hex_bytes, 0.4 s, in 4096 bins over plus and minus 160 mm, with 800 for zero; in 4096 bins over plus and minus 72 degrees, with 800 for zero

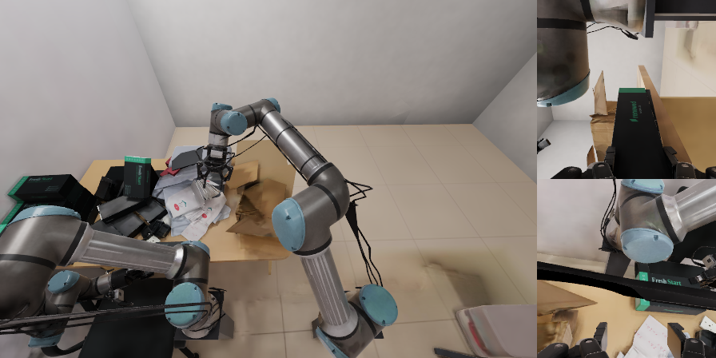R -217 684 523, -17 81 -56, -97 -24 -4, 60. L -471 953 297, 93 0 37, 0 100 0, 47. Camera 987, 1 77 64, 100 -1 0

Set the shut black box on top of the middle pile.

8008008008008008004F47B877874B8027D57FFEB4
